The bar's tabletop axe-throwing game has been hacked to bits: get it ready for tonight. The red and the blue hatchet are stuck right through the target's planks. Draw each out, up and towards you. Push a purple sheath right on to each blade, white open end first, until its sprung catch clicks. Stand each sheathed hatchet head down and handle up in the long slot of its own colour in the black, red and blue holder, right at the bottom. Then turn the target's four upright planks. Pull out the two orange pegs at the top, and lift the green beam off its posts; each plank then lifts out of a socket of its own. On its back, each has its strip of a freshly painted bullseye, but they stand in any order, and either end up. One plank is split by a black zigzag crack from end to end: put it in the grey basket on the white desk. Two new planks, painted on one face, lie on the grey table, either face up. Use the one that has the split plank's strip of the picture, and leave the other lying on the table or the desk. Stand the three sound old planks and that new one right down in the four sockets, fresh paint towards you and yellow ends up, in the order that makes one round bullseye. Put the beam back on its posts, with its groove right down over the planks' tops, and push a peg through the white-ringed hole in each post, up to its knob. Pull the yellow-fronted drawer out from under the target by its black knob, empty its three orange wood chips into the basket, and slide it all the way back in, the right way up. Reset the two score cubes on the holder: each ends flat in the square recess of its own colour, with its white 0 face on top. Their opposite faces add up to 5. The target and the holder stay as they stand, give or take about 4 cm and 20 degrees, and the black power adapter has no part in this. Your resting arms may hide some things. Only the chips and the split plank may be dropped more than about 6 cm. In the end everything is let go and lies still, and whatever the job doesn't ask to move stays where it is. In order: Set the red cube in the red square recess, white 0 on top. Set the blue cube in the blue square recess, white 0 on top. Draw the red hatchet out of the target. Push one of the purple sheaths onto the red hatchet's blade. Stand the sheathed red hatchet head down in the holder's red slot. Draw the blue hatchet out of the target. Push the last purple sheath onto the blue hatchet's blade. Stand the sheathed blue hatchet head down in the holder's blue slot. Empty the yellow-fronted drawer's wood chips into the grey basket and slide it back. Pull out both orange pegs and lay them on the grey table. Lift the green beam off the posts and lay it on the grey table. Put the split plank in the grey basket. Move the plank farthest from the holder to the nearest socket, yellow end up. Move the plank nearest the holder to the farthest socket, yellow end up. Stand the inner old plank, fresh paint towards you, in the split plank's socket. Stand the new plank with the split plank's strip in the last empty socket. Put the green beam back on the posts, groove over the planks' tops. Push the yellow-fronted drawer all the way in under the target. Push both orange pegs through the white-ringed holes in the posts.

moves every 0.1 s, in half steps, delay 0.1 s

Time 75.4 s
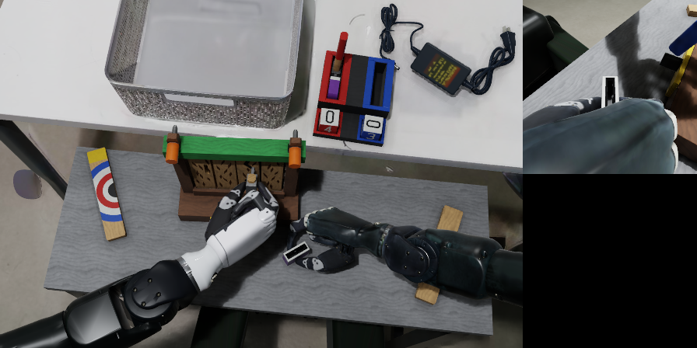C570 R521738303424550457450499587015e604672273 L504703323504516599600501495014e421688254

hold
hold
hold
hold
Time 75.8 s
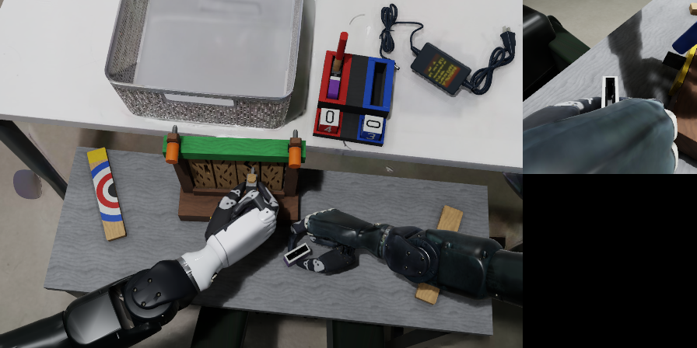C570 R521738303425549457450499587015e604672273 L504703323504516599600501495014e421688253

R498476502 L502496484
R498454502 L504492465
R512444499499494494490 L505486453
R528444501499488488490 L500484452
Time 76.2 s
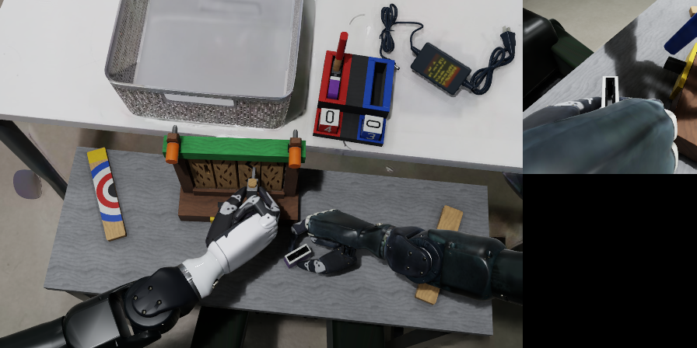C570 R522733301426550455449502586015e606668274 L505701318504516599600501496014e420688252

R570456512499478474490 L499486454
R601468520500470464490 L497488454e483492492
R611464537504476463490 L515494456492506499493e493490507
R606458546506480467490 L536498460485514496493
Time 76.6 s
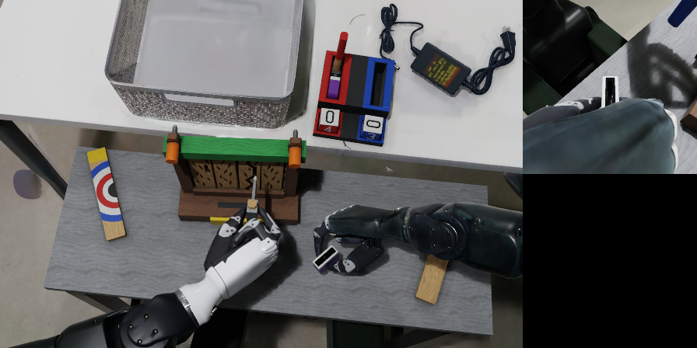C570 R538729300448561440436518575015e610656276 L505699309505518598600500495014e419688251

R603456540504480467490e518442500 L566504476475524491493
R601454536504480467490e518450496 L589510488466534486493
R593458521502480470490 L602498498464538482493
R590464510500476468490 L601490504462538482493e548466587
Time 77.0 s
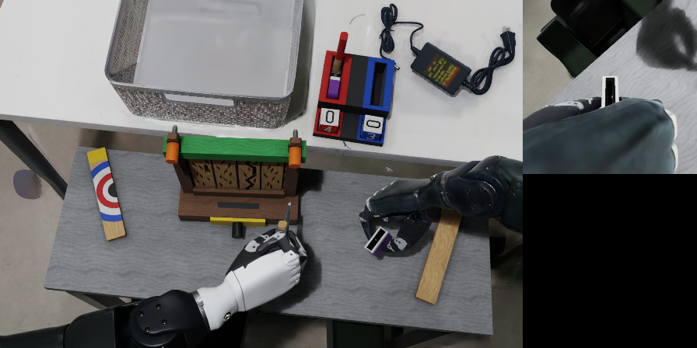C570 R559723304473570434431534564015e612645276 L520703303527541587596487476014e423686258

R568466498498474470490 L601482506459538481493e553458592
R548468494499476474490 L599480506460538483493
R533470490497476476490e495478505 L602486494458538483493
R526472485495476476490e493484505 L607494483456540483493
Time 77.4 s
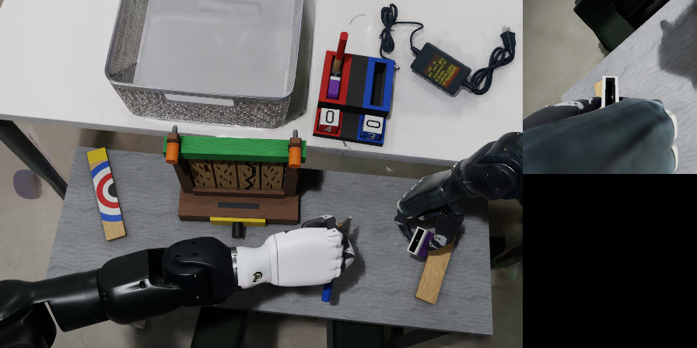C570 R571718302500570429430551550015e612638277 L539701302554561558584464459014e434680272

R511476487496484484490 L599486482460534485493e584464563
R499474492499488488490 L587476486466526486493e577458557
R494480499501492494490 L560472493482518488493
R492488503 L538472500491510491493
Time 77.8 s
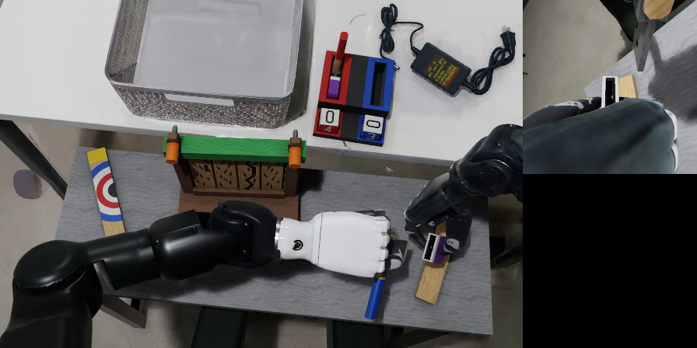C570 R573714300512568428431558543015e611635278 L555698298569565531571445456014e447675282

R496496502 L518484498493504495493e516480516
R496498502e500506500 L506492501e505484511
R496498502 L502496502
L500496502
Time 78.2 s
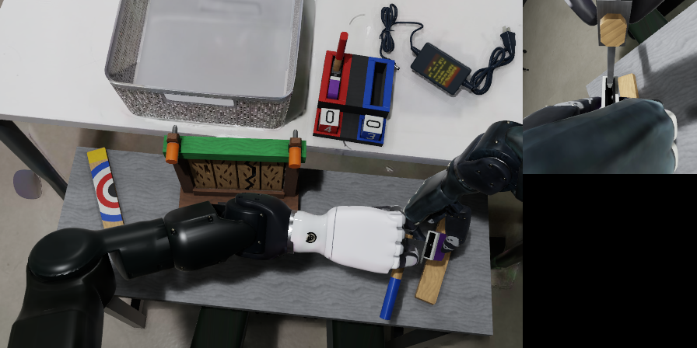C570 R573713301513569429430557543015e611635278 L557697297571565527569443456014e450673284

L500496502
L500496502
hold
hold
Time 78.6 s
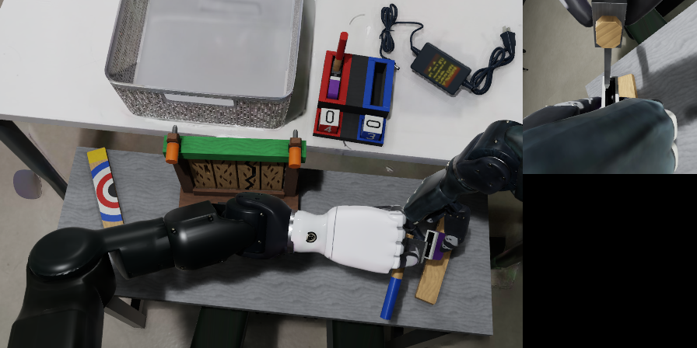C570 R573713301513569429430557543015e611635278 L557696297571565527569442456014e450673284

hold
hold
R499500492498502500490
R498500486496506500490
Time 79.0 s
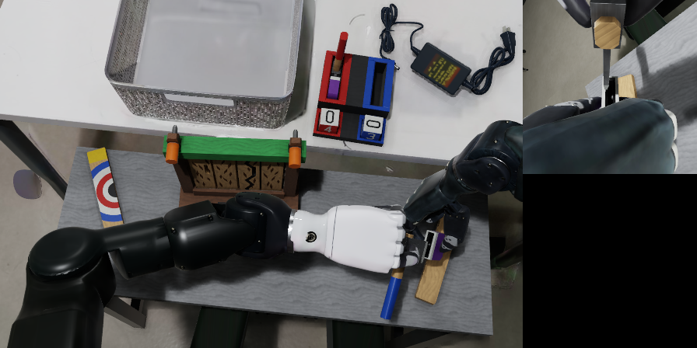C570 R573713300513569428431558543015e611635278 L557696297571565527569442456014e450673284

R499500488
R501500490496504500490
R501500490
R497494492
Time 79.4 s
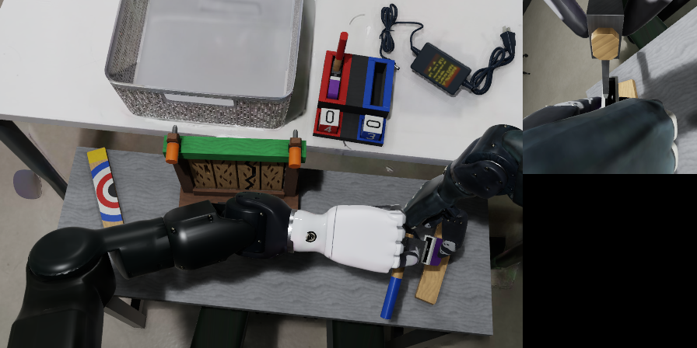C570 R572713298511567427432559543015e611635278 L557696297571565527569442456014e450673284

R492488497e504504498
R494490501e502504498
hold
R504502498
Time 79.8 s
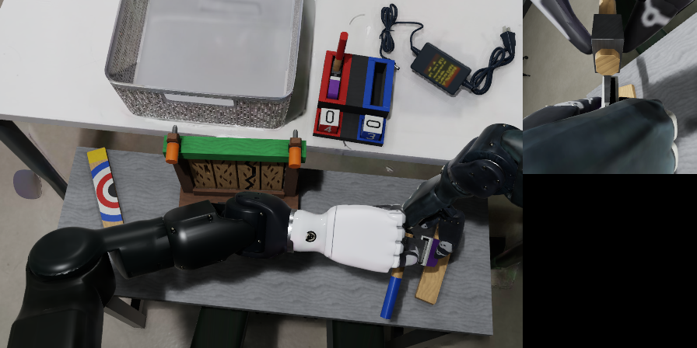C570 R570712298511567426431559543015e611636277 L557696298571565527569442456014e450673284

hold
hold
hold
hold
hold
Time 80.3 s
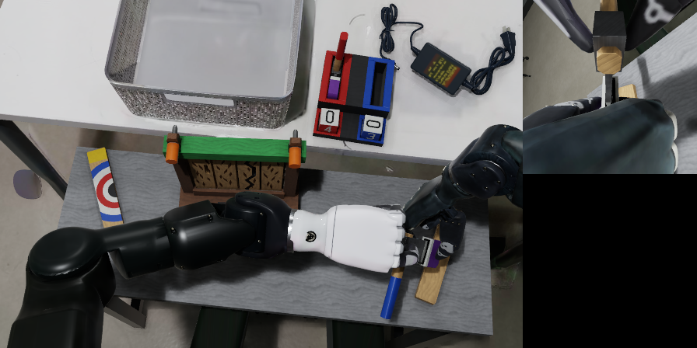C570 R571712297511567426432559543015e612636277 L557696298571565527569442456014e450673284

hold
R502500502
R504500502
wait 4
R496496498
R494494497
R494494499
R494492501
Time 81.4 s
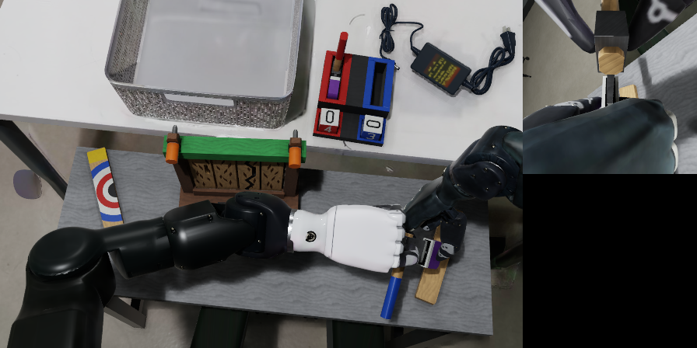C570 R571712297511566426432559543015e612635277 L557696298571565527569442456014e450673284

R492490501
R488486501
R488484499
R488484501
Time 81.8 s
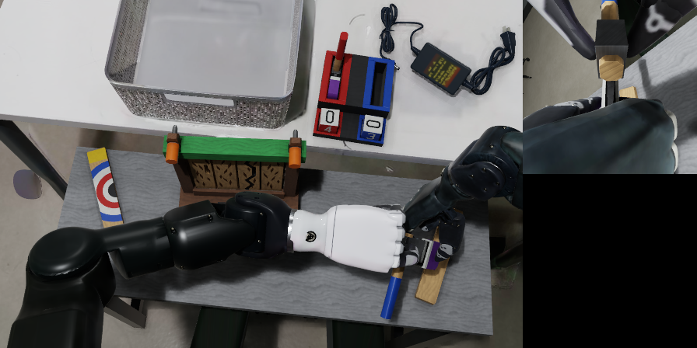C570 R570711297510566426432559544015e612635277 L557696297571565527569442456014e450673284

R486484500
R486484500
R486484500
R486484500
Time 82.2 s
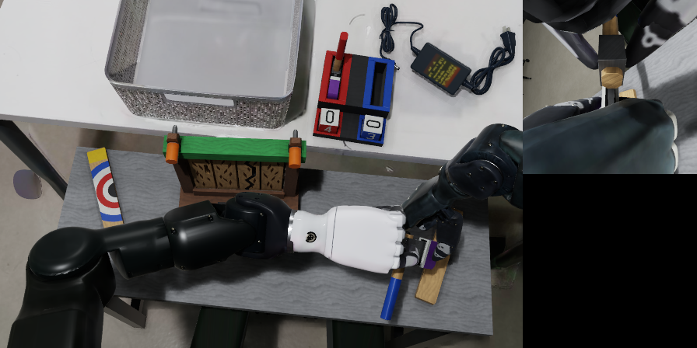C570 R568709296510566426432559544015e611633277 L557696297572565527569442456014e450673284

R486482500
R488486499
R490488499
R490488499
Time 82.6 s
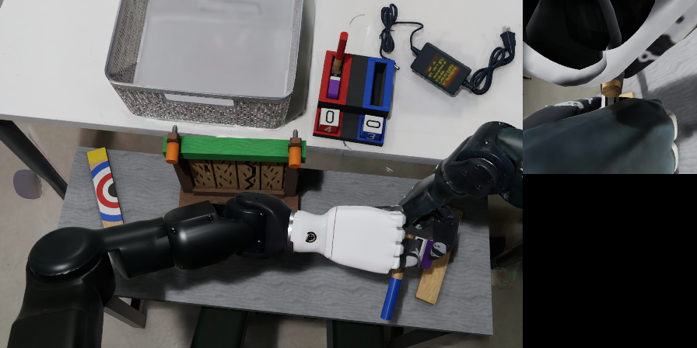C570 R566707296510567426432559544015e610632278 L557696297572565527569442456014e450673284

R488486499
R486486502
R486486502
R484486502
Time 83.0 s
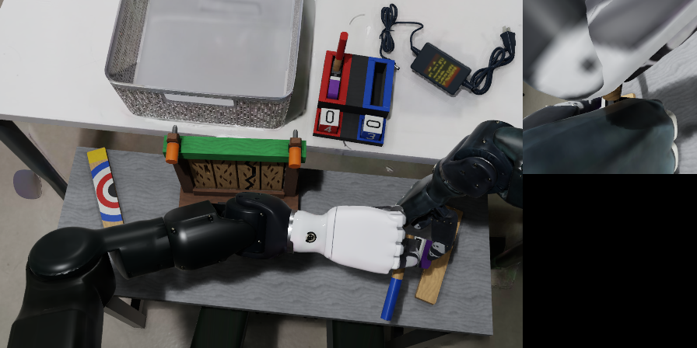C570 R566706296510566426432559544015e610632278 L557696297572564526568442456014e450673284

R492492503
R498498502
R498498502e496490502
Re496490502
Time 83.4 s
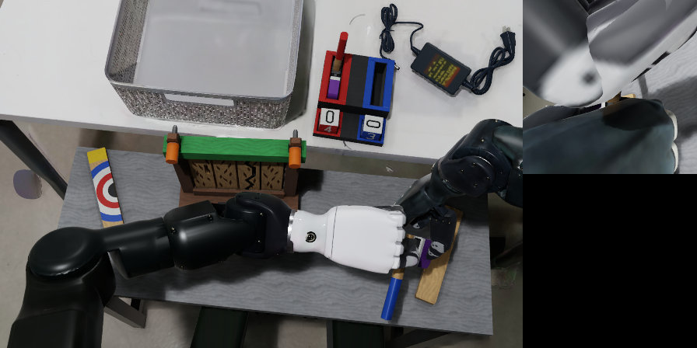C570 R565706296510566426432559544015e610631278 L557696297572564526568442456014e450673284

R498496504
R498496504
R496496502
R496496502
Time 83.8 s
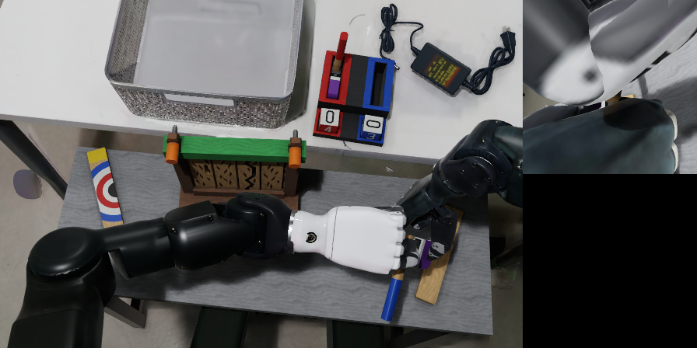C570 R565706296510566426432560543015e609630278 L557696297572564526568442456014e451673284

R498496502
R498498500
hold
R496498500500500500523
R494496501500500500523 L498498500
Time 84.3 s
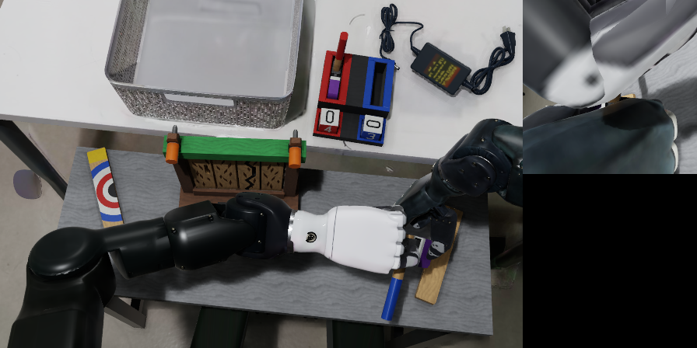C570 R565705296511566426432559543016e609630278 L557696297572564526568442456014e450672284

R494498501500500500511 L496500502e498478514
R498500500500500500505 L498500500e498472516
R496484517
R494468533 L502494496
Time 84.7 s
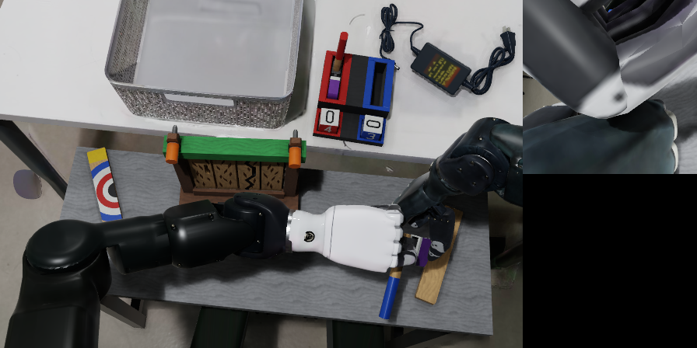C570 R564704297510566426432559543026e608629279 L557697298571565527569443456014e450670286

R497466541503506510500 L502494496
R500472536506512517500 L502496496e501482510
R511480527505520522500 L495488509498498498493e497476512
R517484522505524524500 L488480521498498496493
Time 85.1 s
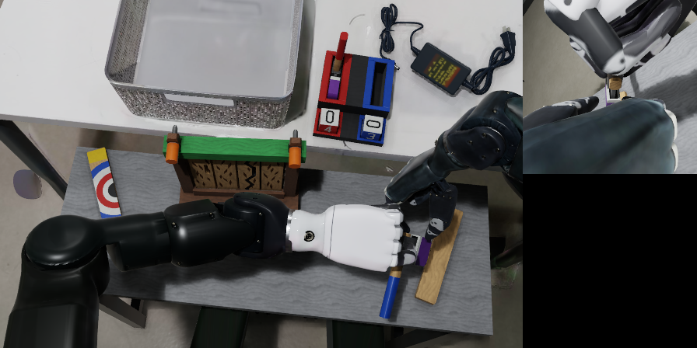C570 R562697304499569427429551548026e610629278 L556697298571566527570442457014e449668287

R520486520505526528500 L471478528494496497493
R520488518506528532500 L455484525490498499493
R524484517506534536500 L446484524490498501493
R526482517504536538500 L445484527492498501493e461456509
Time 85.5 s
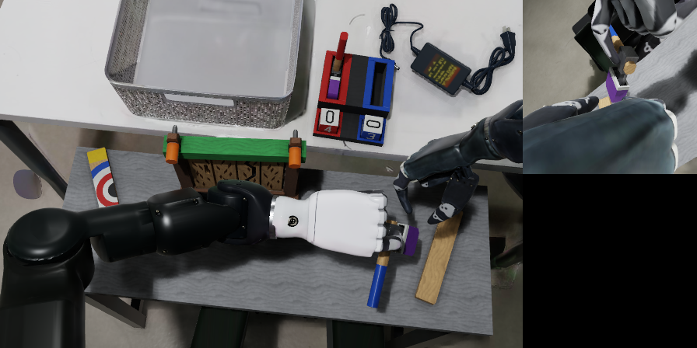C570 R563692309471569433429531563026e618631272 L549694303571566524570439462014e444663288

R533478520507542541500e571546437 L441476527490498499493e457448509
R535474522508546547500e572554429 L435472532492496501493
R540478517504552550505 L435464532492494499493
R546486515501552546505 L439458527490494497493
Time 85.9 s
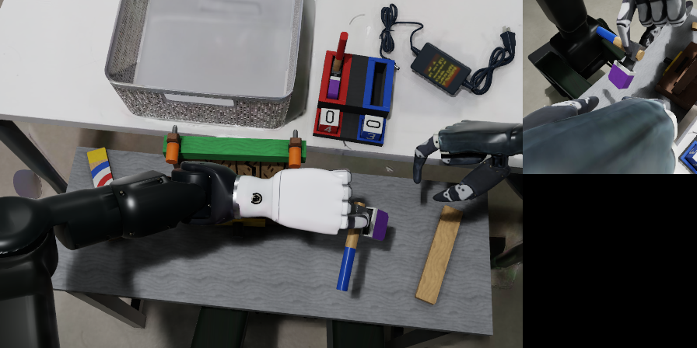C570 R565683315432556452444503583027e629638261 L537689308570568520570437468014e436656289

R534478516502550548500 L443448529491494495493e458442501
R526476517502550548500e540554433 L443442533493492493493e460434503
R512484517500548548500e529564442 L446428541497488492493
R500494514496546551500 L451418546499486492493
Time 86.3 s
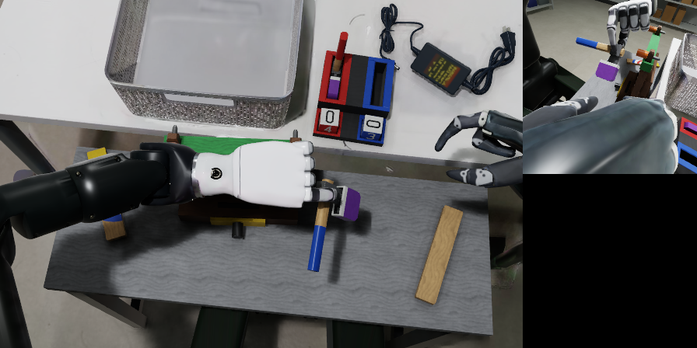C570 R567672322405527483478481596028e637646251 L526678314572566520569431477014e428646288

R487506512494542553505 L474396553503482488493
R475500513496540555505 L495380563506476485493
R467500514496540555505 L534380563510474485493e516448516
R463498514498538555500e467610494 L563388557510474485493e541462527
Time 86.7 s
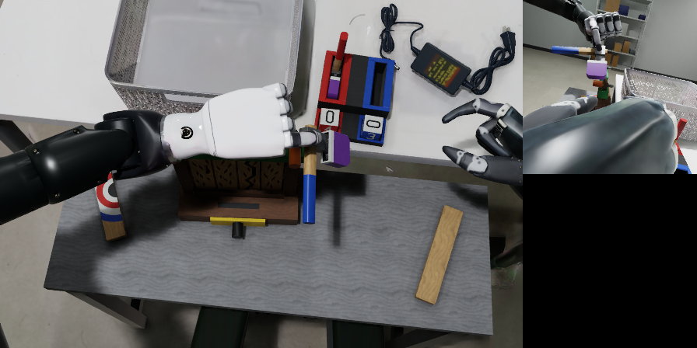C570 R565667327402489516518479596030e636659246 L524657327574558533565425486014e426639288

R467494514499538557500e453620495 L585406552504472483493
R471502513497540557500 L593416552497468478493
R479510511496538553500 L590444550485464474493
R485496510498536551500 L588466548472462469493
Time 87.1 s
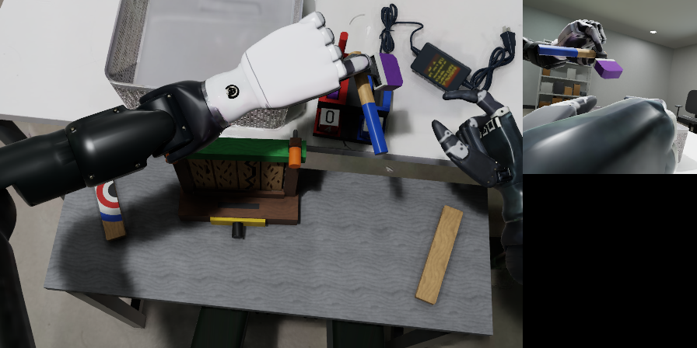C570 R563662332422455542552489585030e628677247 L539641340571549551555417503014e438638293

R491494509499530544500e422594503 L579502535467470474493
R493494505498526536500e419588499 L569524524465476476493e593592499
R494508503496522531500 L554538518468480482493e586624480
R494512501495518529500 L546552511468484482493
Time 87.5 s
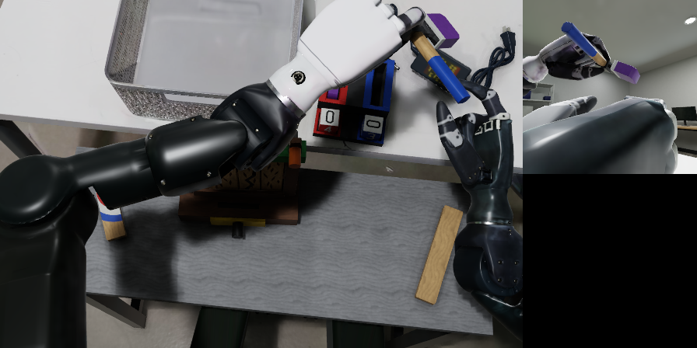C570 R564658335446437556570504571030e615691249 L553640346568548556539413528014e454650294

R500506502497518527500 L541560505470488483493
R504500500497520525500e420560491 L539560505474488487493
R502500500497520523500e412562488 L538558502480490488493e572572459
R496514498495518527500 L538558498482492488493e564560460
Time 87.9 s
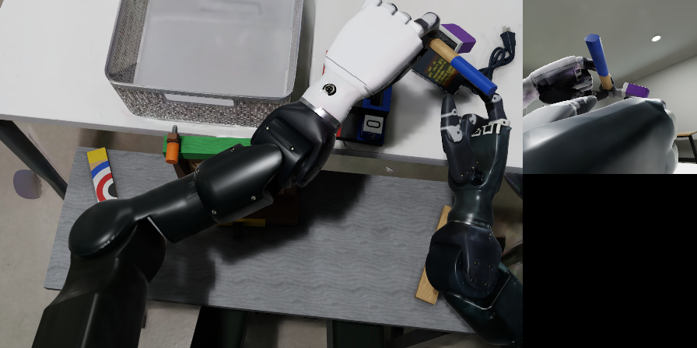C570 R567655335466430563579515560030e603699249 L559649349567550555528415544014e468667289

R494518499493516525500 L528552497483494490493
R502508500495518525500 L518538500483494492493
R502504498497520523500e401536494 L508518501491496495493
R498502498495518523500e386536493 L504508502e522522481
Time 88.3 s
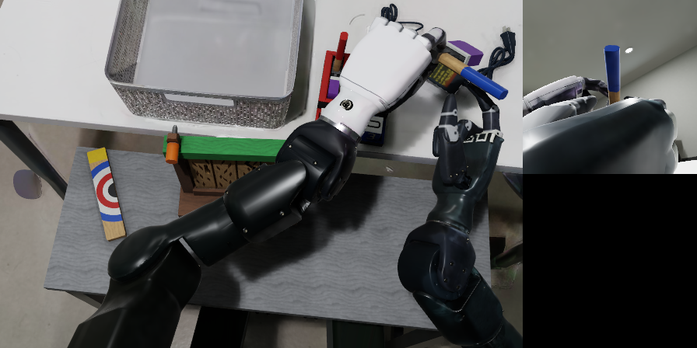C570 R570655335486427567584528547030e589705250 L563656349568552552522418553014e476674283

R484510500493514527500 L502504500e520522480
R480504500495514525500 L505508493
R488496503496510517500e407506501 L505506493
R485498506497504512500 L504502496
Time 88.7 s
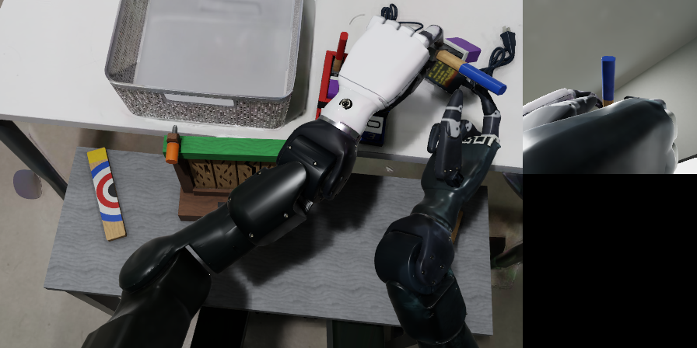C570 R570656335504429570583541537030e573708250 L563656350567551553521418553014e478677281

R484500504499500506500 Le516514484
R492500503 Le516514484
Re488502497 L502504498
Re490502497
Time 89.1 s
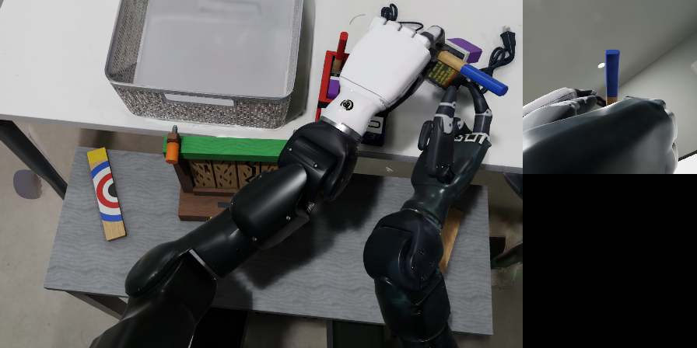C570 R568655336506429570582543537031e567709250 L563656349568551553521418553014e480678280

R496502498
R496502498
hold
hold
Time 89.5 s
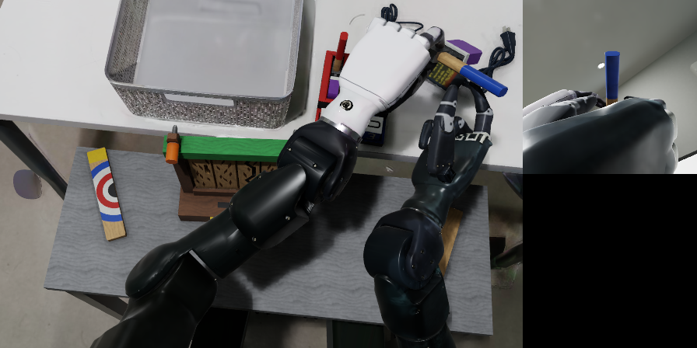C570 R568655336506429570582543537031e566709250 L563656349568551553521418553014e480678280

hold
hold
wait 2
R502492514498500502500
R501484528
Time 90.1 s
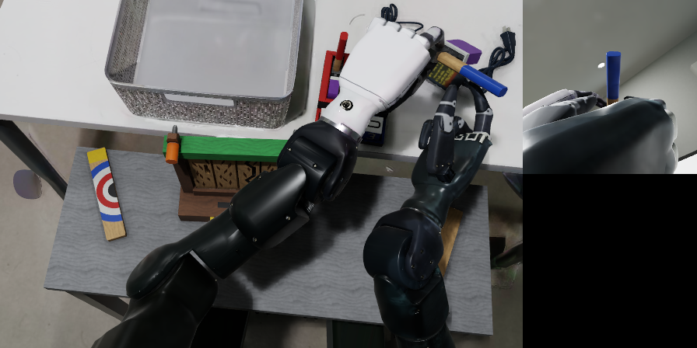C570 R568655336506430571582544536031e565708251 L563656349568551553521418553014e480678280

R499478528498498502500
R497476523e462486517
R499484510e456494503
R488498501
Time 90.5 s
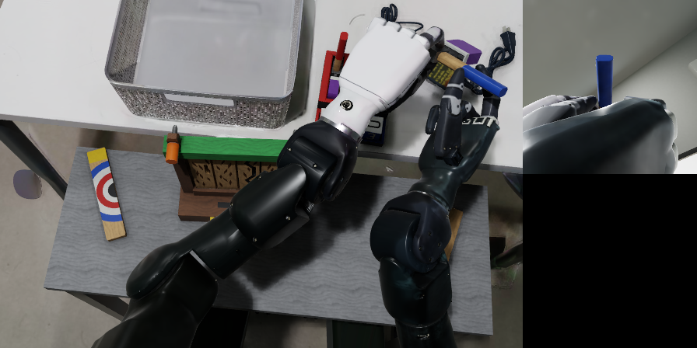C570 R570652341506431572582544536031e563706253 L563656349568551553521418553014e480678280

R488500499
hold
R500498500500500502465
R500500500500500502465
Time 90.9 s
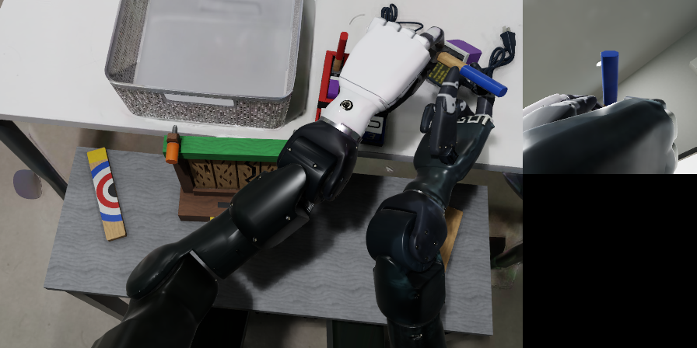C570 R568652341506431572581545537014e560706253 L563656349568552553521418553014e480678280

R500500500500500500492
R500500500500500500491
R500500500500500500491e492500499
hold
hold
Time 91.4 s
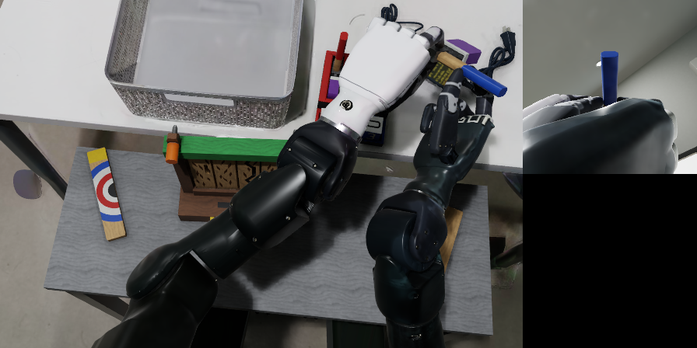C570 R568652341506431572581545537014e559706253 L563656350568551553521418553014e480678280

hold
hold
L500500500500500500525
L502500500500500500525
L500500500500500500512
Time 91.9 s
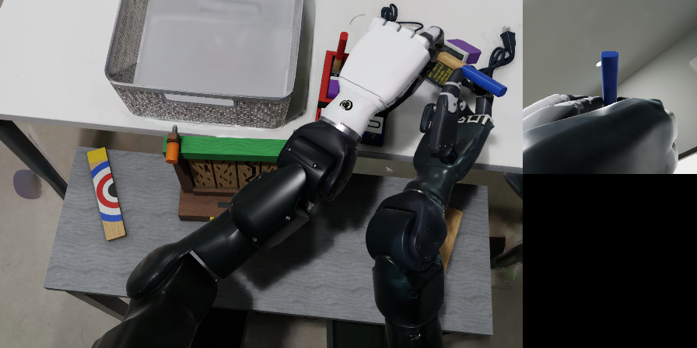C570 R568652341506431572581545537014e559706253 L563656350568551553521418553025e480679279

Le516512486
L483486490e508520481
L467478476
R496496515505494489491 L452480486502496502500
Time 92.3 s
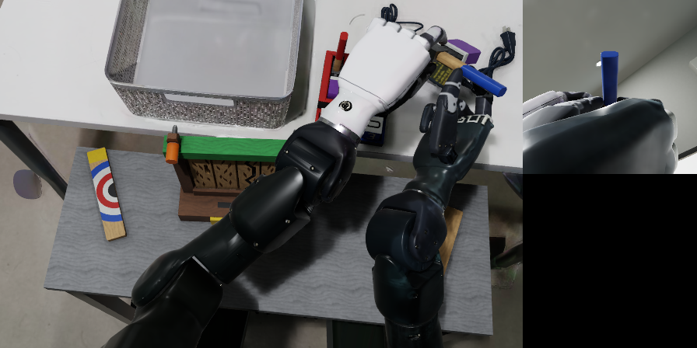C570 R568652341506431572581545537014e560706253 L562654346569552551522418553026e480681278

R491492529510488479491 L442492503505494505500
R529524541516486466491 L414514518505490507500e467532476
R568552544521484459491 L390526523507486509500e460544466
R572554544516484446491 L374546511502484504500
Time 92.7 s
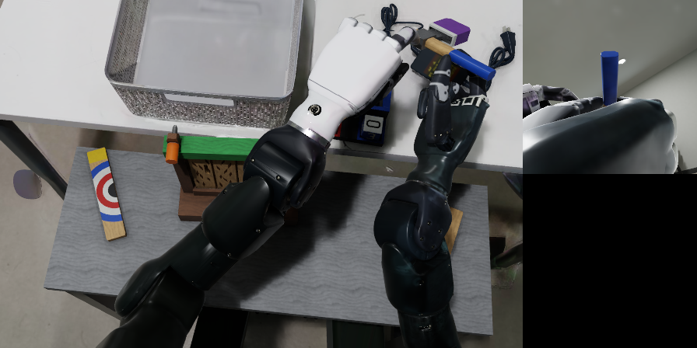C570 R567654348483422560581523553015e570706253 L548653347564551557522416550026e472686274

R557542542509482437491 L365558500502486502500
R515520543502476435491 L367560483502488502500
R489504546499474438491e581448537 L376560472502490502500
R467502546493470440491e563442543 L388554457504492500500e438552415
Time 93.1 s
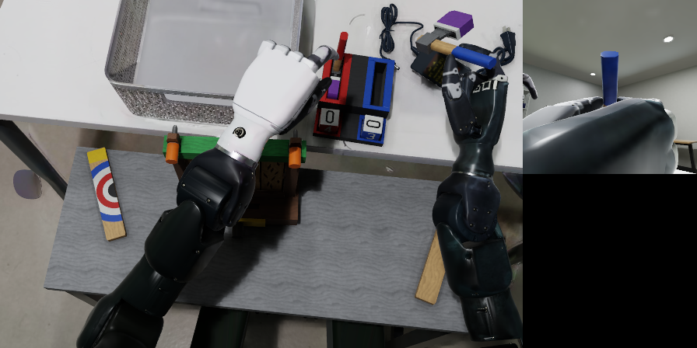C570 R569664356442438552572489568015e590701255 L525662344561550562519415550026e459695263

R455506544487468443491 L391554450502492498500e443548406
R458516537482470446491 L394550442502490498500
R466520534480472446491 L398546437502490500500
R477530529476472448491 L402542433502488500500
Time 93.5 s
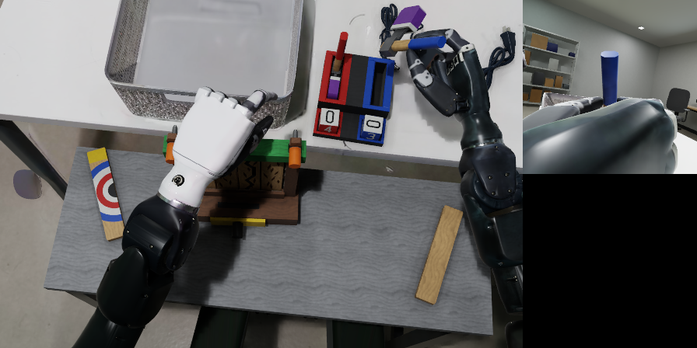C570 R556673362412473540546479586015e599690263 L506670333560546566514413548026e447702247

R485534524472474451491 L403540431502488502500
R498534514471478455491 L403540429500488504500
R507534509469482457491 L401540427499484506500
R515532504472486467491 L400542433497480510500
